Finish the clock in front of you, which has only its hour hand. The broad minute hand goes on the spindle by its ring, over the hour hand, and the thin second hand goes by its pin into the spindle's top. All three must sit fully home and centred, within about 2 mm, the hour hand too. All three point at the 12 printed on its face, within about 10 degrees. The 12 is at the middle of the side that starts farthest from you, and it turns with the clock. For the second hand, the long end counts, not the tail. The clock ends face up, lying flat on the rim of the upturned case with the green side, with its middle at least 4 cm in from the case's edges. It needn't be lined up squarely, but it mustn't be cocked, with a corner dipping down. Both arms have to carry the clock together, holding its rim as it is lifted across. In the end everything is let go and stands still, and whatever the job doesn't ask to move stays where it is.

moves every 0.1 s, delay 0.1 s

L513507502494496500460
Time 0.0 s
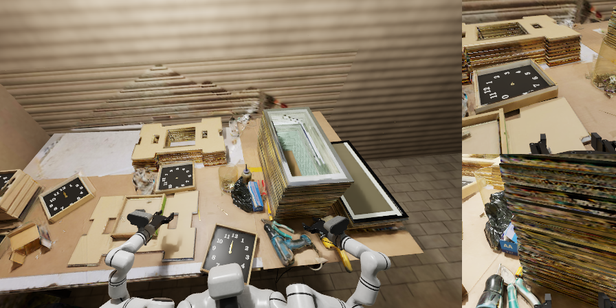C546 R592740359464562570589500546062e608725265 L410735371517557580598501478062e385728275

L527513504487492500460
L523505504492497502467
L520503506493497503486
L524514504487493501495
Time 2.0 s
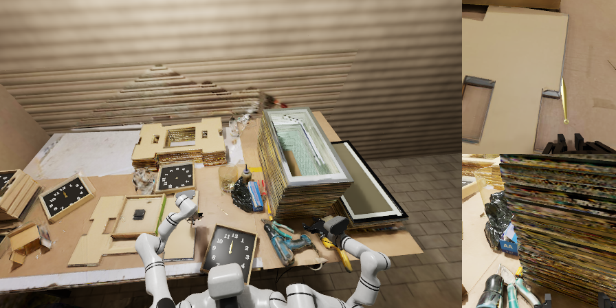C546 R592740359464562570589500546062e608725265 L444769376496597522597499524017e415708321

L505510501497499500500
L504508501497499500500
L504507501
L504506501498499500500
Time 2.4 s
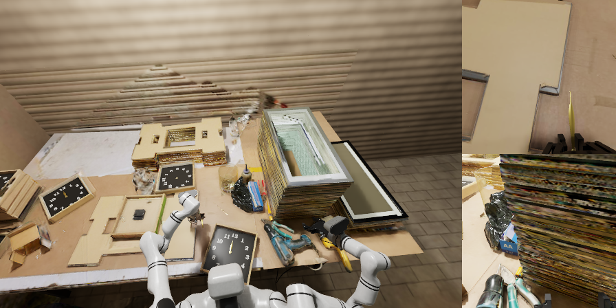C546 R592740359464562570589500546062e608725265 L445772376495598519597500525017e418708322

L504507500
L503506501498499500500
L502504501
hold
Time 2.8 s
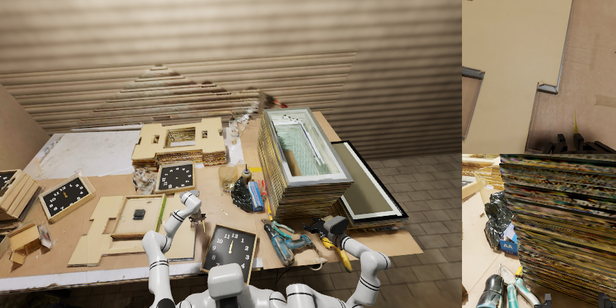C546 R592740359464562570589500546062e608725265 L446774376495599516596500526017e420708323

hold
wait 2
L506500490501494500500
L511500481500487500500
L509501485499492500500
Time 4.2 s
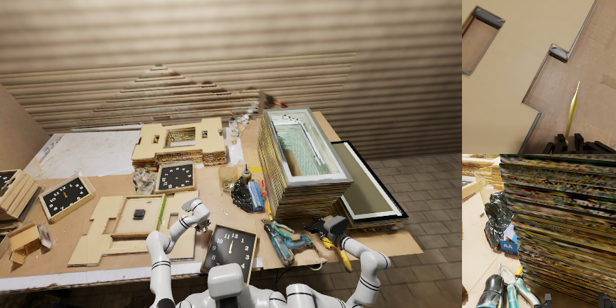C546 R592740359464562570589500546062e608725265 L453775365491598515585500553017e422711323

L504503494500497500500
L503503494500496500500
L503503494499496500500
L501502496e498495501
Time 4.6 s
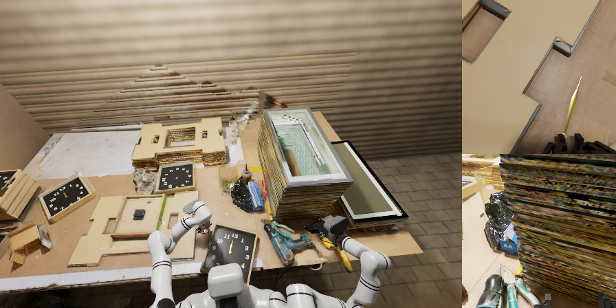C546 R592740359464562570589500546062e608725265 L455776363490599514582500558017e423711323

Le496494501
L499498501
hold
hold
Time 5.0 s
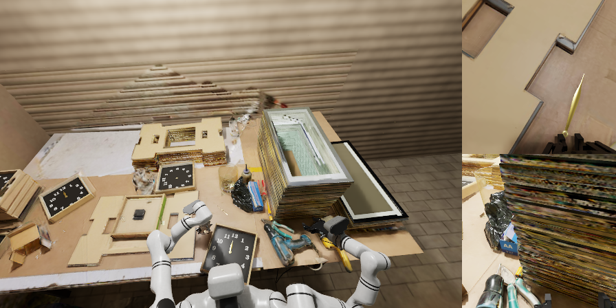C546 R592740359464562570589500546062e608725265 L455776363490599514581500558017e423710323

hold
L499502501
L497504503
L495506504
L496504502
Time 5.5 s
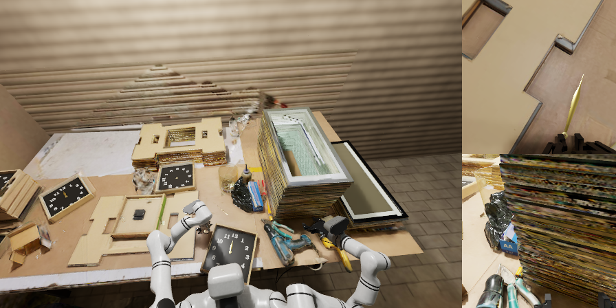C546 R592740359464562570589500546062e608725265 L454777363490599514582500558017e422711323

L497505501
L498507501
L498508500e495500499
L499506500e496498499
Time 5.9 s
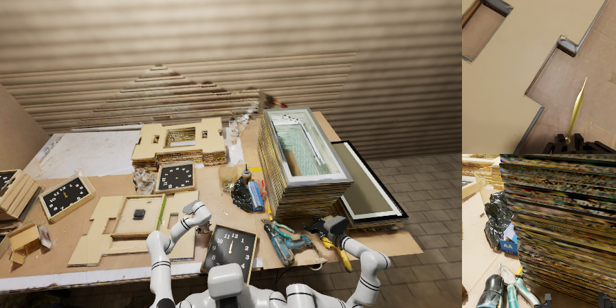C546 R592740359464562570589500546062e608725265 L454780364490599514582500558017e422711322

L499504501
L499504500
L499504499
L499504500
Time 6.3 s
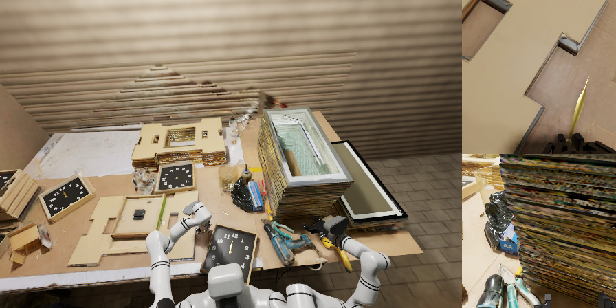C546 R592740359464562570589500546062e608725265 L453781364490599514581500558017e421711322

L500504500
L500504500
L499504500
L499505500
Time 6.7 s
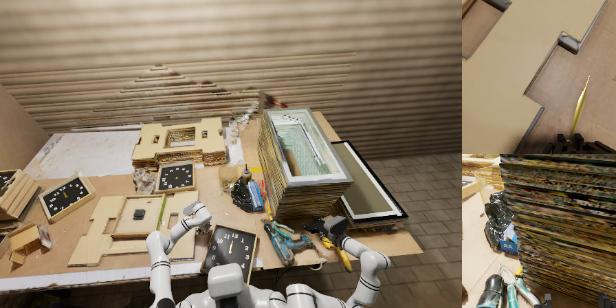C546 R592740359464562570589500546062e608725265 L454782364490599514581500558017e421712322

L500500500
hold
L500499500
hold
L500502499
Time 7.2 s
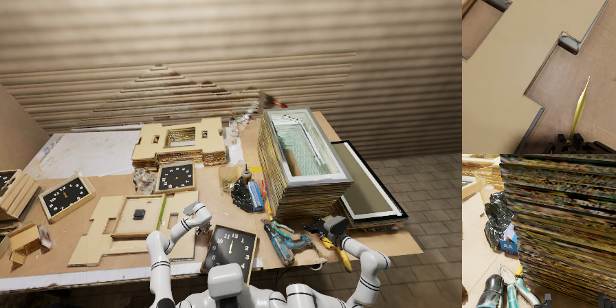C546 R592740359464562570589500546062e608725265 L454782364490598514581500558016e421712322

L500504498
L500503498
L499503498
L499503498
L499503498
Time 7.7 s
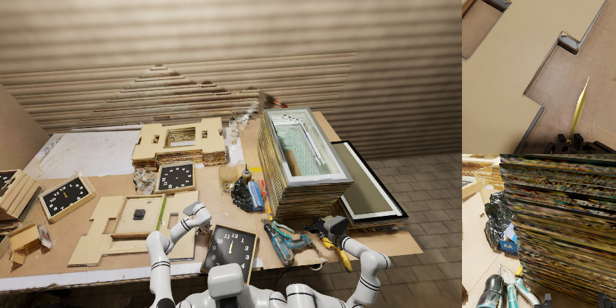C546 R592740359464562570589500546062e608725265 L454782364490598514582500558016e421712322

L499503498
L499503498
L499503498
L499503498
L499503498499500500495
L499503498499500500495
L500502498500500500493
L501502499500500500494
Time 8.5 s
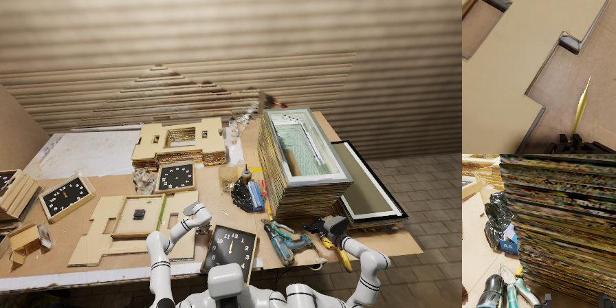C546 R592740359464562570589500546062e608725265 L453782364490598514582500558008e421712322

L500502499500500500495
L500501500500500500495
L500501500499500500495
L500501500499500500495
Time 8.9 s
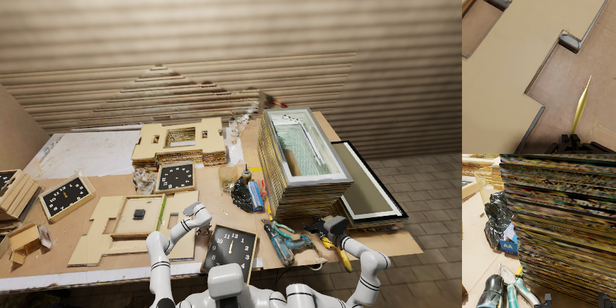C546 R592740359464562570589500546062e608725265 L453782364490598514582500558007e421712322

L502485498500501499505
L504469496
L512460491501508500500
L521460484500513501500
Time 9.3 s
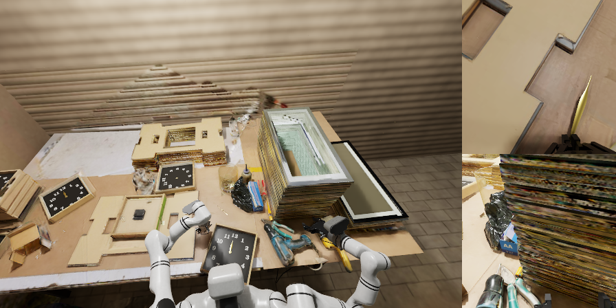C546 R592740359464562570589500546062e608725265 L457771360491599514586500552007e422707324

L527471480500514500500
L527482480501512500500e509481504
L524489480500510500500e508482503
L525491482501510500500
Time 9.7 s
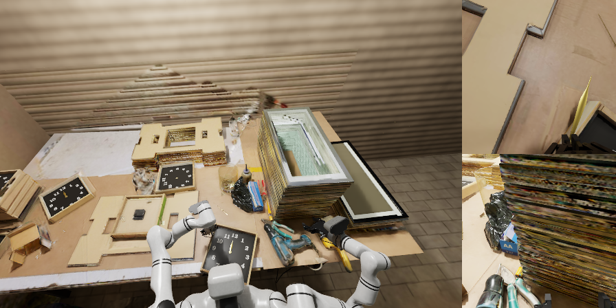C546 R592740359464562570589500546062e608725265 L468764353494599516593500538007e427701325

L527496480501511500500
L528499477500511500500
L528500477500511500500e515489502
L527502478500511500500e515487502
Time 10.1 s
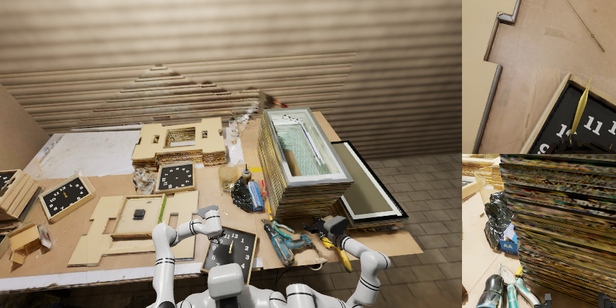C546 R592740359464562570589500546062e608725265 L477764345496599516597500525007e432699326

L525500482500510500500
L516500488500506500500
L513503489500504500500
L512505490500504500500
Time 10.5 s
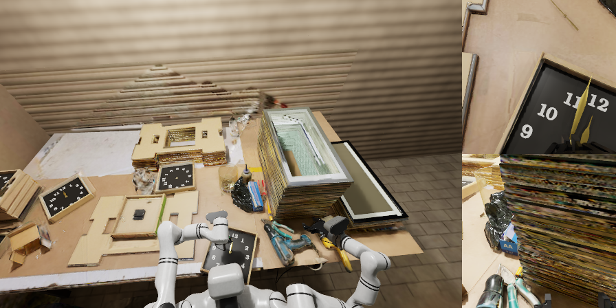C546 R592740359464562570589500546062e608725265 L485764339497599517599500516007e437696327

L512506490500504500500e508495500
L510505493e506493500
L508502495500502500500
L507502496500502500500
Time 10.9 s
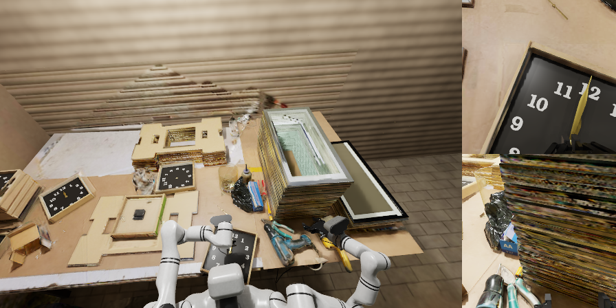C546 R592740359464562570589500546062e608725265 L489766337498598517599500512007e440695327

L506503494500502500500
L506503495500502500500
L506502496
L505502497500502500500
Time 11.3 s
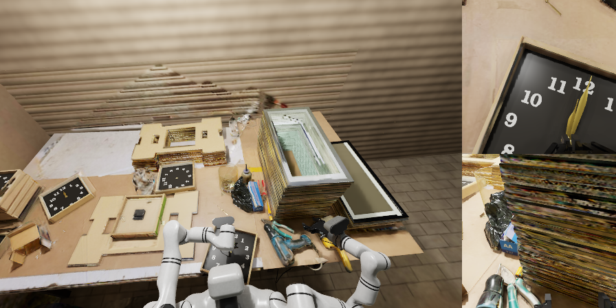C546 R592740359464562570589500546062e608725265 L491767335498599517600500510007e442695327

L503501498
hold
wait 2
L500503500
L499506499500499499500
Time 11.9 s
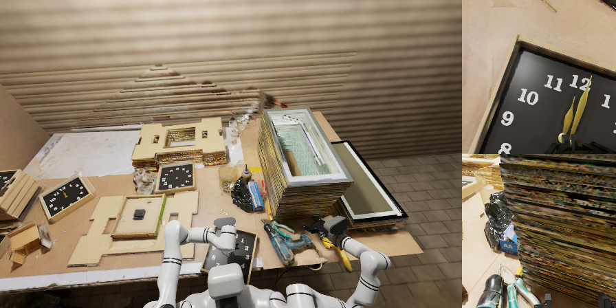C546 R592740359464562570589500546062e608725265 L492767334498598517600500509007e442696327

L499506499
L499506499
L499507499500498500500
L499506499
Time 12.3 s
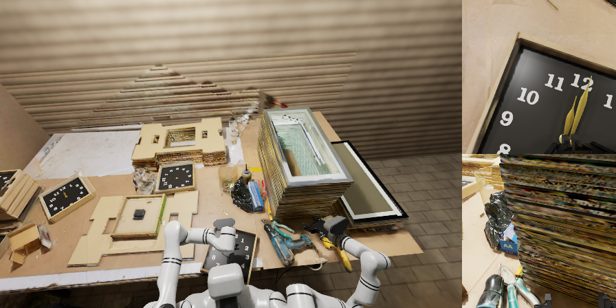C546 R592740359464562570589500546062e608725265 L491770334499598517599500511007e442697327

L500506499
L500507500
L500506500
L500505500
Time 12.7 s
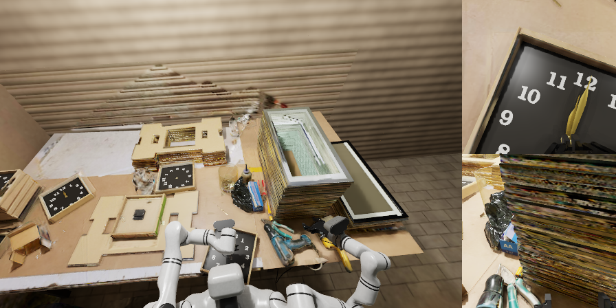C546 R592740359464562570589500546062e608725265 L492772334498598517599500511007e442698327

L500506500
L499506499
L499506499
L500505500
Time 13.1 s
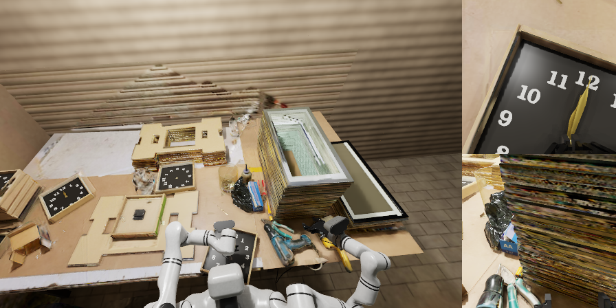C546 R592740359464562570589500546062e608725265 L491774334498598517599500511007e442700327

L500505500
L500504500
L500504500
L500503500
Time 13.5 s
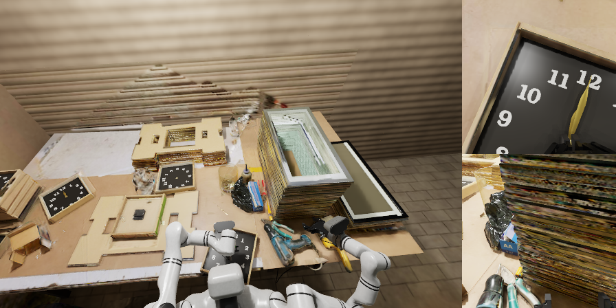C546 R592740359464562570589500546062e608725265 L491775334498598517599500511007e441700327

L500503500
L500500500
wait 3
L500499500
L500498500
L500498499500500500514
L500497500500500500508
L499493500
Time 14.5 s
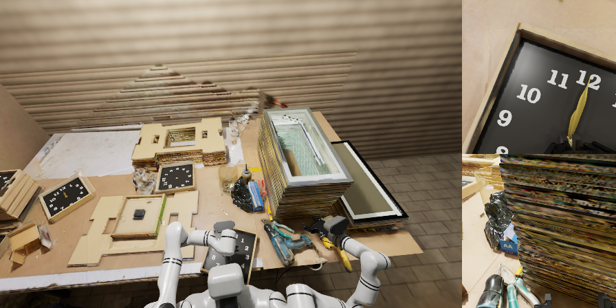C546 R592740359464562570589500546062e608725265 L492774334499598517599500511016e441699327

L499489500
L497478514501500500500
L496470527502499500500
L493476537504497500500
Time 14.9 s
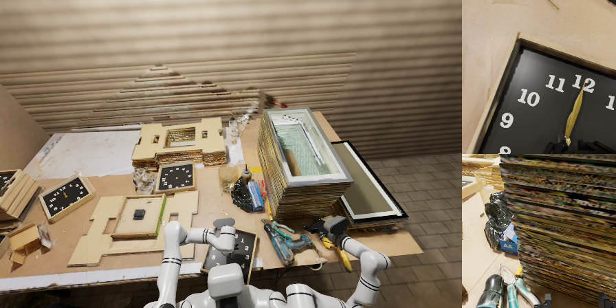C546 R592740359464562570589500546062e608725265 L491766339499598518599499510015e441696327

L493486537504497501500
L494492533503497501500
L495495533504497500500
L494497535504497500500
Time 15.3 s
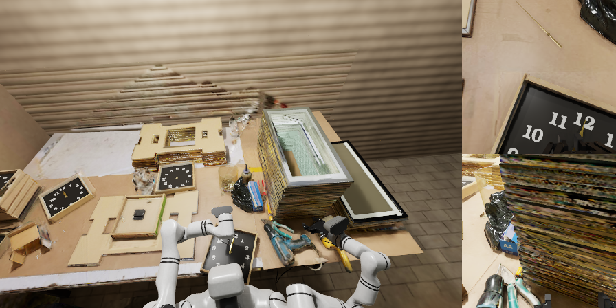C546 R592740359464562570589500546062e608725265 L488762352497597523599500513015e440692327

L494498533503498500500
L493499533503498500500
L493500535504497501500
L494501533504497501500
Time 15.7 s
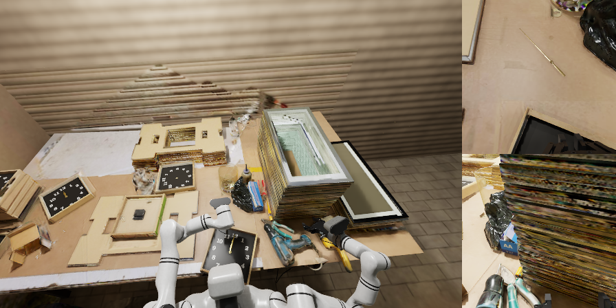C546 R592740359464562570589500546062e608725265 L485762366495596528599500515015e440691327

L495504532503498500500
L495507534503498500500
L494507532504497500500
L496511529504498500500
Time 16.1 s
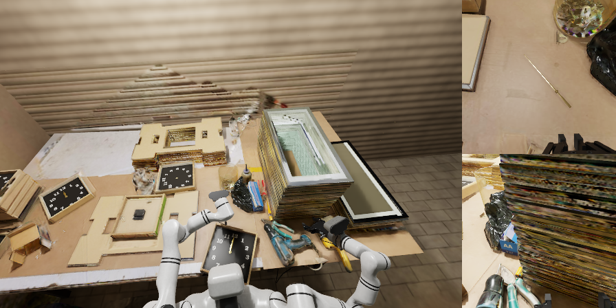C546 R592740359464562570589500546062e608725265 L483764379494594533598500518015e442692327

L495514529503499501500
L495515526502498501500
L497509515
L499510510502499500500
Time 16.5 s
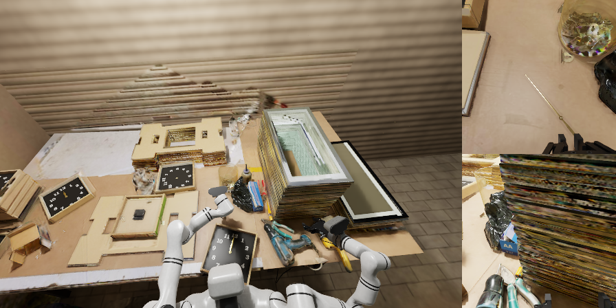C546 R592740359464562570589500546062e608725265 L481769390493593537598500519015e445695326

L499512511
L498513510
L497511508501499500500
L498508506
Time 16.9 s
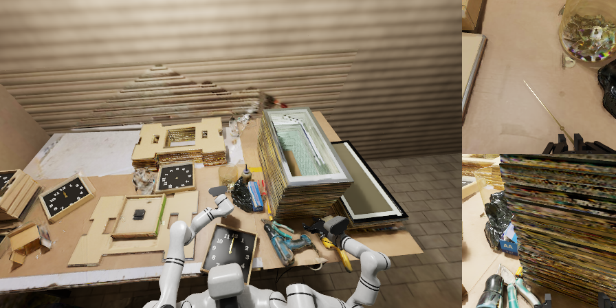C546 R592740359464562570589500546062e608725265 L480773393492592538598500520015e446697326

L498508505
L498507505501499500500
L498506505
L499507504
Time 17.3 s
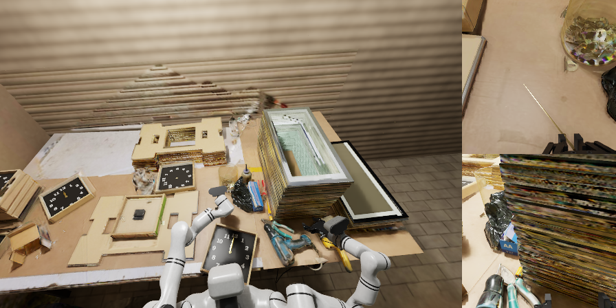C546 R592740359464562570589500546062e608725265 L480775395492592540598500520015e447698326

L498505504
L499503502
hold
hold
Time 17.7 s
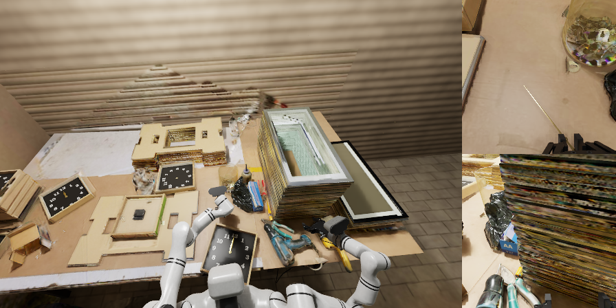C546 R592740359464562570589500546062e608725265 L480776396492592539598500520015e448699326

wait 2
L499505502
L499510504
L499511504
L499510503500499500500
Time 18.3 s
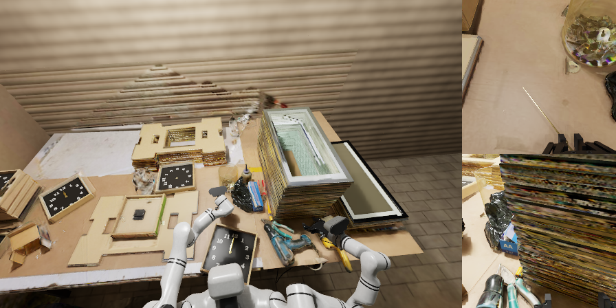C546 R592740359464562570589500546062e608725265 L480779397492592540598500520015e449700326

L499507502
L499506501
L499506500
L498507498
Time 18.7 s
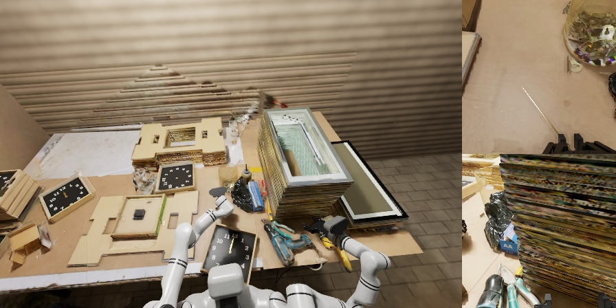C546 R592740359464562570589500546062e608725265 L480781398492591540598500521015e450701326

L498507495
L498505496
L498505496
L498505496
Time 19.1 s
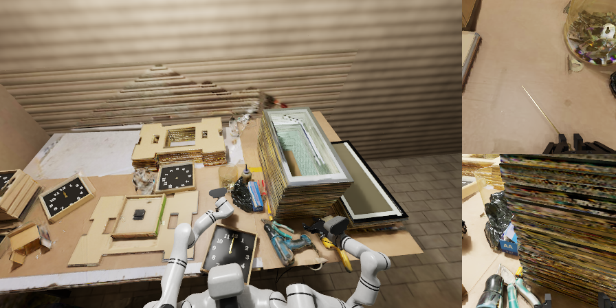C546 R592740359464562570589500546062e608725265 L479782398492591541598500520014e449702326

L498505496
L498505496
L498505496
L498505496
L498505496
L498505496
L498505496499499500495
L498505496499499500495
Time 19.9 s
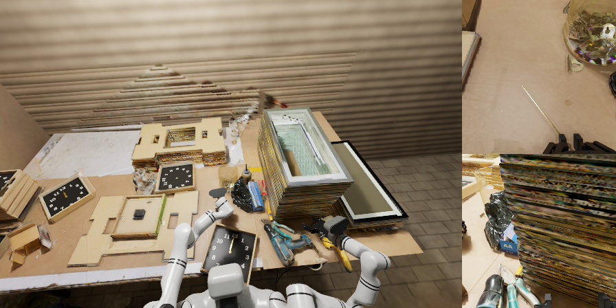C546 R592740359464562570589500546062e608725265 L479782398491591541598500521011e449702326

L499504496498499500494
L500504496498499500495
L501504496499500499495
L503503496499500499495
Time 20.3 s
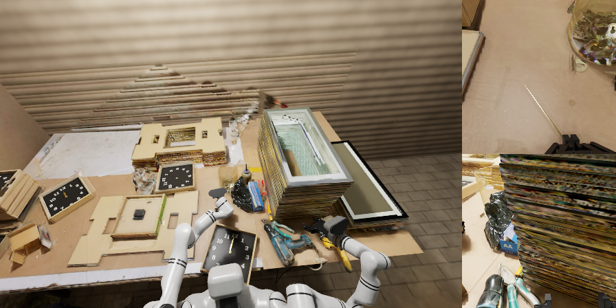C546 R592740359464562570589500546062e608725265 L479782398491591541598500521005e449702326

L501503497499500499495
L501503497
L500503497499500500505
L500503497
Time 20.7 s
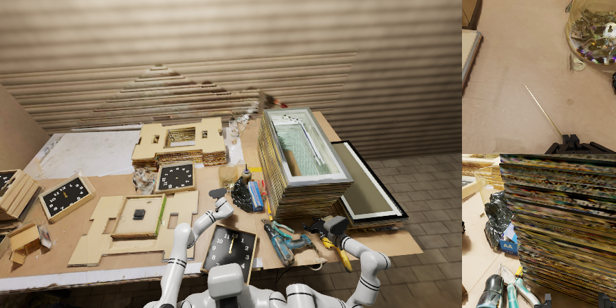C546 R592740359464562570589500546062e608725265 L479782398491591541598500521005e448701326

L500503497
L500503497
L500503497
L500503497
L500503497
L500503497
L501486493498501500500
L502469490498502500500
L504461486501510499500
L504465479501517499500
